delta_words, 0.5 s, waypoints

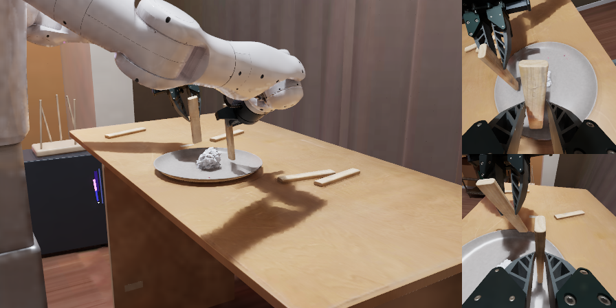R -3 265 1193, -38 53 76, 87 -8 49, 10. L -96 256 1246, 37 78 -51, -92 20 -35, 24. Camera 370, 0 27 96, 100 1 0

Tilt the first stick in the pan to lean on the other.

R left 9 down 3 near 7 tipaway 4 tipright 7 close 10 L right 12 down 14 near 26 tipnear 5 ccw 5 tipleft 4 close 24
